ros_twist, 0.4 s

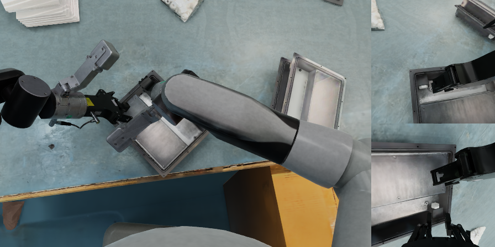R 473 91 83, 37 29 -88, 49 74 45, 22. L 437 151 63, 34 -58 -74, -74 -65 17, 0. Camera 145 19 855, 32 -2 -95, 11 -99 6

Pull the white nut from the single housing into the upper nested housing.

right_twist: {linear: {x: 0.000, y: 0.000, z: -0.002}, angular: {x: 0.00, y: 0.00, z: 0.00}}
right_gripper: {position: 0.022}
left_twist: {linear: {x: 0.001, y: 0.001, z: -0.001}, angular: {x: 0.00, y: 0.00, z: 0.00}}
left_gripper: {position: 0.000}
